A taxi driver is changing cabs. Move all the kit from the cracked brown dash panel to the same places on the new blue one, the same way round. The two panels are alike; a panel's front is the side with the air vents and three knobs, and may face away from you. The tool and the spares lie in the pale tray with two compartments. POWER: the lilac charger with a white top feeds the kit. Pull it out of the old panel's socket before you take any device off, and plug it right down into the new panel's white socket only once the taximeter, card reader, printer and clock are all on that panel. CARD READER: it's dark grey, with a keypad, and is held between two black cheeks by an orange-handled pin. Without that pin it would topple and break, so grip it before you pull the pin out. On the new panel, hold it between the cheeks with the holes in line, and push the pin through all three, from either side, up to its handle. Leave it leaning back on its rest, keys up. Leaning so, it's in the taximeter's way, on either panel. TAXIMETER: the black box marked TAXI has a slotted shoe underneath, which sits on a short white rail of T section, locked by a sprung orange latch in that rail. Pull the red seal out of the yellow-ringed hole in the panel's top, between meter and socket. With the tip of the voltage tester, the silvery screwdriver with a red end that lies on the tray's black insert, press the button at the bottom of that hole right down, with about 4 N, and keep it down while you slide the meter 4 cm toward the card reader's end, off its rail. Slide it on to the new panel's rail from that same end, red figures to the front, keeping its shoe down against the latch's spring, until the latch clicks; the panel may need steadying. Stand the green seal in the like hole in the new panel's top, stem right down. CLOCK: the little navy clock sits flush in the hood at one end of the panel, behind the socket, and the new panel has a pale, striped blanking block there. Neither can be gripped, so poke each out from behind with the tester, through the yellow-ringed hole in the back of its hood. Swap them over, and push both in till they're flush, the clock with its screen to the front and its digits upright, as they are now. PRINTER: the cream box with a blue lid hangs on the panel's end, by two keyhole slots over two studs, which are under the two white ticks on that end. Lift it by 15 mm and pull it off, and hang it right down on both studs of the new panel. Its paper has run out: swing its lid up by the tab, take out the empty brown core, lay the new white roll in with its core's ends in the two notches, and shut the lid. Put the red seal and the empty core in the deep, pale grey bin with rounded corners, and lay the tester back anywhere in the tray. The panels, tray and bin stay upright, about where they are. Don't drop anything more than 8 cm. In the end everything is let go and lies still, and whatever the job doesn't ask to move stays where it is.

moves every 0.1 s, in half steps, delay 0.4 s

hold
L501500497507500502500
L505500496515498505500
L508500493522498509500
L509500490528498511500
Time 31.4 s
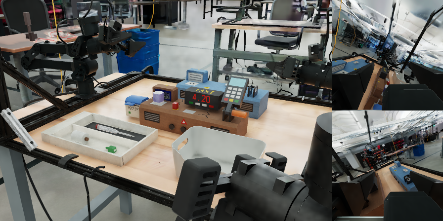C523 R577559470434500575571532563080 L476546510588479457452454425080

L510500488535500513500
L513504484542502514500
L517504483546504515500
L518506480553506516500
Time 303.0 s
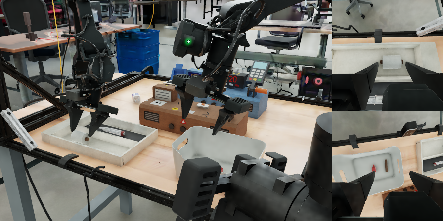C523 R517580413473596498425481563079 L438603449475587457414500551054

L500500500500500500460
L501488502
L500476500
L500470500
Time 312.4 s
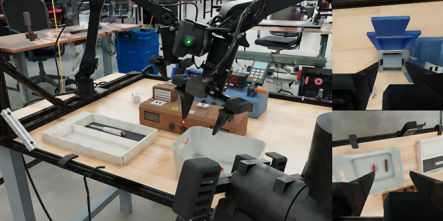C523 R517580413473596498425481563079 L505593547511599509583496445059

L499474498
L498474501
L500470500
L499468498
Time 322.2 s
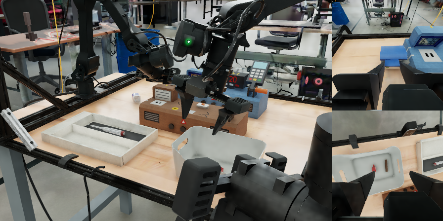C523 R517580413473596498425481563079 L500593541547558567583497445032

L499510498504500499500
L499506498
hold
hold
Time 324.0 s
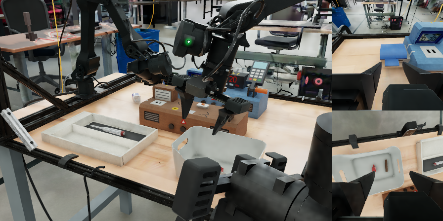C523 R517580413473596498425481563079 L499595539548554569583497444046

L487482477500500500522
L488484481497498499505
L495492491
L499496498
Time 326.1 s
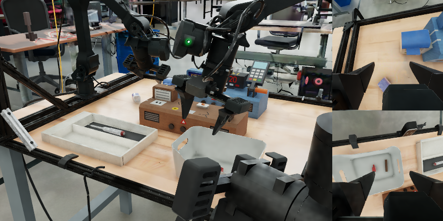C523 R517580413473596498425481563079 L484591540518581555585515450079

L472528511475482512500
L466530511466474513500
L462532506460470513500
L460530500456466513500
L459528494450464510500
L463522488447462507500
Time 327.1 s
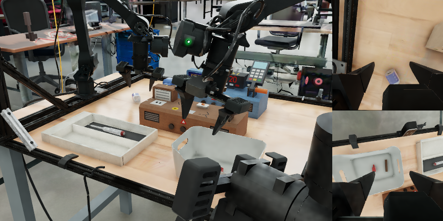C523 R517580413473596498425481563079 L472600542493599515597510477079

L497486482456466491500
L503484486462470489500
L507484491470474490500
L504488494478482493500
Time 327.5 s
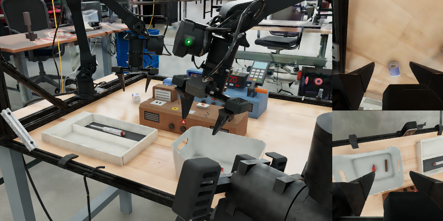C523 R517580413473596498425481563079 L468601538497597478600504501079

L503492497488490496500
L502496499495496498500
hold
hold
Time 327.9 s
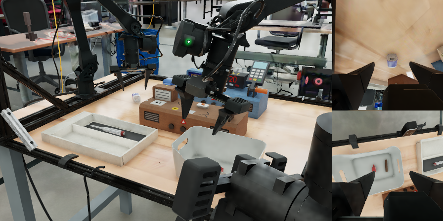C523 R517580413473596498425481563079 L469598536510589456598500521079

hold
hold
L502510493500500500471
L503520486499500498471
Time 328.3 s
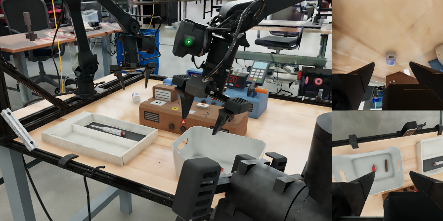C523 R517580413473596498425481563079 L469597535512587453597499524079

L504526483499500498482
L503516490
L503516490
L504522488
L505526485
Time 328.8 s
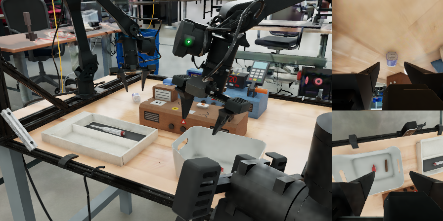C523 R517580413473596498425481563079 L469600534513587453597499523052

L503516490
L502508495
L501506497
L501506497
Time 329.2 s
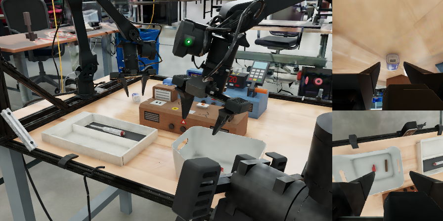C523 R517580413473596498425481563079 L470604531513587453597498524051

L501504497498500501460
L499502498498500501460
L500500500500498500462
L498500501500500500471
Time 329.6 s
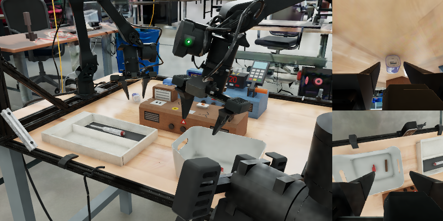C523 R517580413473596498425481563079 L470606530513587453597498524051

L500500500500500500471
L500500500500500500471
L500488500
L500476500
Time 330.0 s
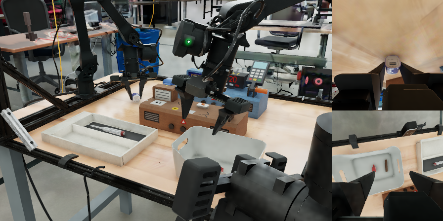C523 R517580413473596498425481563079 L470606530513587452597499524029

L500470500
L498470501
L500470500
L498470501
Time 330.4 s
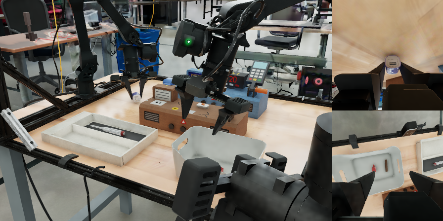C523 R517580413473596498425481563079 L470605530513587452597498524029

L500470500
L500480500
L500480500
L500476500
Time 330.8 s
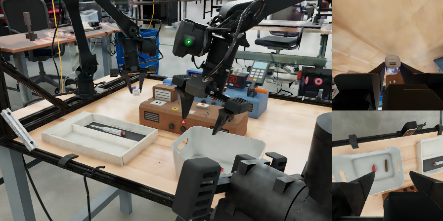C523 R517580413473596498425481563079 L470599530513587452597499524029

L500468500
L500470500
L500470500
L500470500
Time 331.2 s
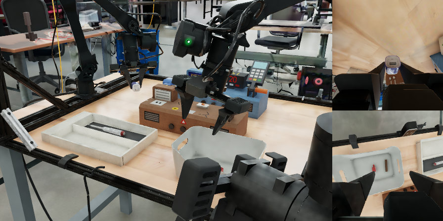C523 R517580413473596498425481563079 L470594530513587452597499524029

L499468498
L497480499
L500492500
hold
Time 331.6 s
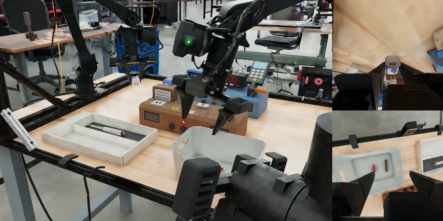C523 R517580413473596498425481563079 L470588530513587452597499524029

hold
hold
hold
hold
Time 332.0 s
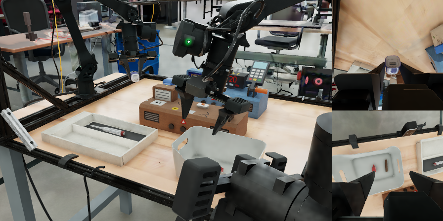C523 R517580413473596498425481563079 L470585530513587452597499524029

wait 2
L500502500504504500490
L502502499514514503490
L508502499527528503490
L515500501539538502490
L523494500549546499490
L530488495556550496490
L541480489558552489490
L544472481555550486490
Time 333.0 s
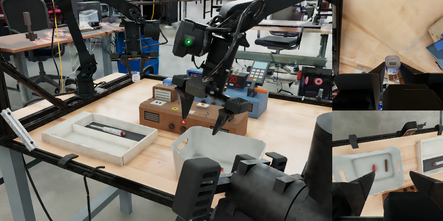C523 R517580413473596498425481563079 L471585530506592462599498511029

L545464472549546482490
L542464469542540482490
L532468473530530484490
L519480482518518491490
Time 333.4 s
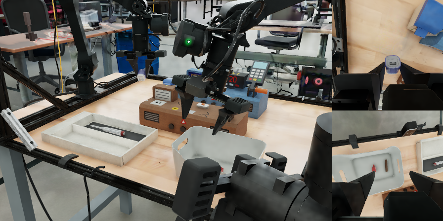C523 R517580413473596498425481563079 L478582528503600498597496474029

L508492493507506495490
hold
hold
hold
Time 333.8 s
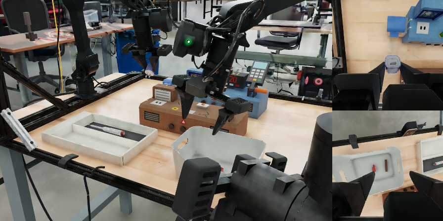C523 R517580413473596498425481563079 L485576522517596521586495450029

hold
L507502502504502499490
L528504506511502494490
L555510516521502488490
L579510523531504480490
L594510529538504475490
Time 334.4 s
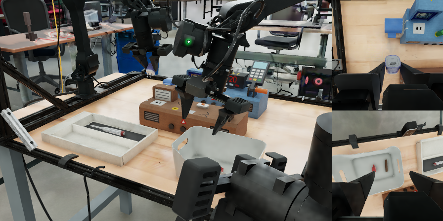C523 R517580413473596498425481563079 L486576522519596522585495448029

L599508529544504475490
L596508528546502474490
L589506526544498475490
L576504525541496478490
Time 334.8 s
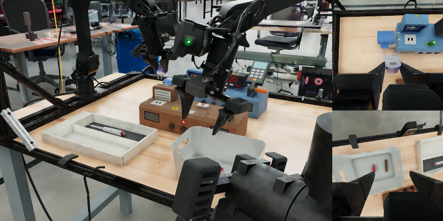C523 R517580413473596498425481563079 L498578525529588537584495445029

L559500520536496482490
L542500514529496487490
L524500508516498492490
L510500503507500497490
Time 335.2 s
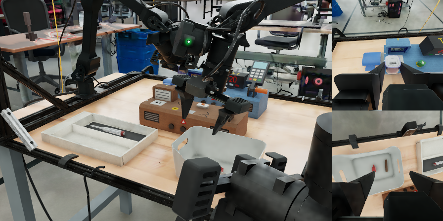C523 R517580413473596498425481563079 L516580531543567560582498443029

hold
hold
hold
hold
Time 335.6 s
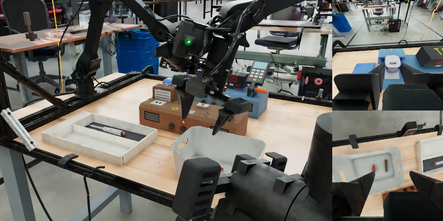C523 R517580413473596498425481563079 L524580533547552571583501445029

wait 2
L500508500499498498490
L502514499
L502516499501500497490
L502512499
L500510500503500497490
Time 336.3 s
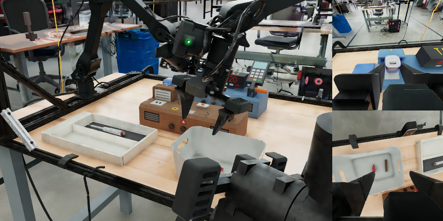C523 R517580413473596498425481563079 L524581533547552571583501444029

L500510500
L500508500
L500506500
L500506500
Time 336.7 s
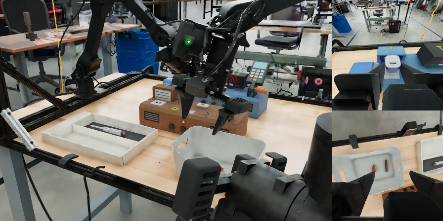C523 R517580413473596498425481563079 L524583533547551572583500445029

L500508500
L500506500
L500506500
L501508497
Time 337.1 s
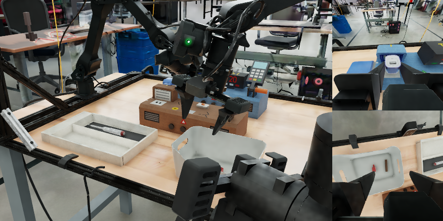C523 R517580413473596498425481563079 L524585533548550572583500445029

L501506497
L500506500
L501508502
L500506500
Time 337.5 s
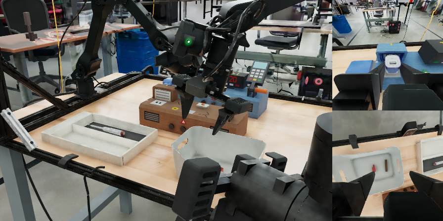C523 R517580413473596498425481563079 L524586533548550572583500445029

L500506500
L500508500
L500506500
hold
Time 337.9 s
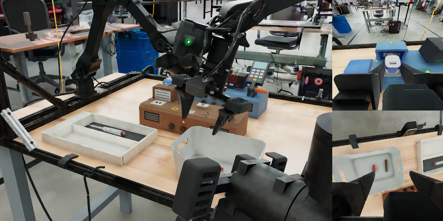C523 R517580413473596498425481563079 L524587533548550572583500445029

hold
hold
hold
L500502500501500502521
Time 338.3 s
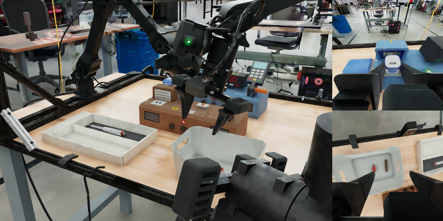C523 R517580413473596498425481563079 L524588533548549572583500445029

L500502500501500502521
L500502500500500500519
hold
hold
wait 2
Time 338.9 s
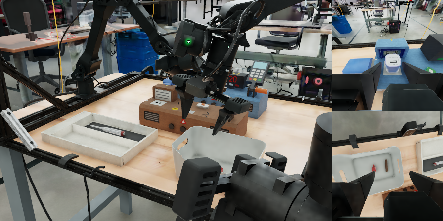C523 R517580413473596498425481563079 L524589533547550572583501445047

L495492491
L489486483
L487484477
L491492486
L491490488498500501530
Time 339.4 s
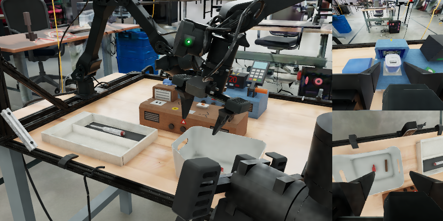C523 R517580413473596498425481563079 L524589533548550572583501445049

L487488483498500501530
L485486478500500500519
L487490482
L495480491
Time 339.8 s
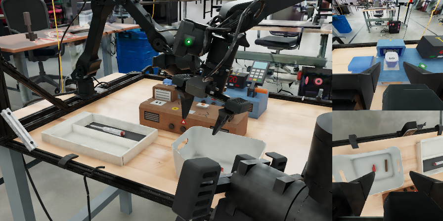C523 R517580413473596498425481563079 L522586529548550572583500445055

L499474498
L500470500
L498470501
L498474501
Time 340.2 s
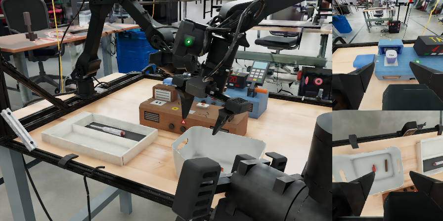C523 R517580413473596498425481563079 L519583526548550572583500445079

L500474500
L501474502
L501472502
L498470501
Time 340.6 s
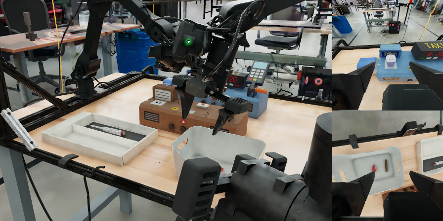C523 R517580413473596498425481563079 L519578526548550572583500445079

L500474500
L500486500
hold
hold
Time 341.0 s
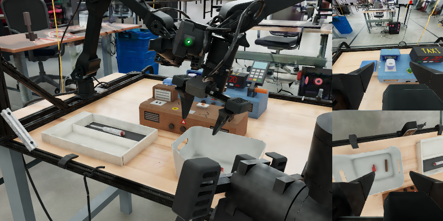C523 R517580413473596498425481563079 L519572526548550572583500445079

hold
hold
hold
hold
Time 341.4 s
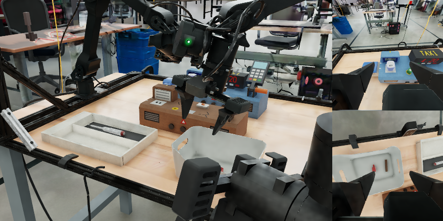C523 R517580413473596498425481563079 L519570526548550572583500445079

hold
hold
hold
hold
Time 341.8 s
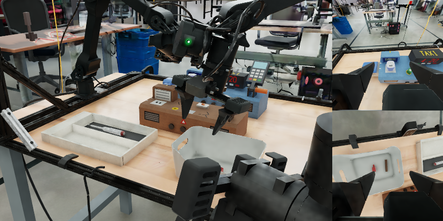C523 R517580413473596498425481563079 L519570526548550572583500445079

hold
hold
hold
hold
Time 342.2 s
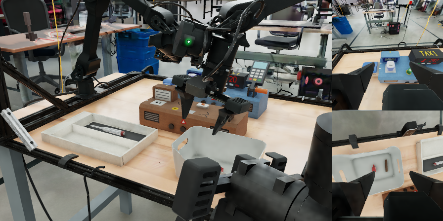C523 R517580413473596498425481563079 L519570526548550572583500445079

done
